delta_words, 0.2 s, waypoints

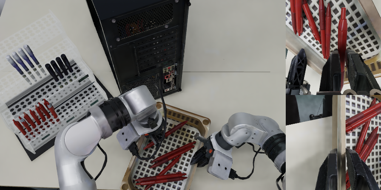R 88 792 190, -58 76 -30, -81 -49 33, 9. L -6 746 250, 22 97 -10, -47 20 86, 8. Camera 868, -6 89 45, 100 7 0

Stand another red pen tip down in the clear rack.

R right 0 close 9 L up 15 near 1 tipnear 8 ccw 11 tipright 14 close 8
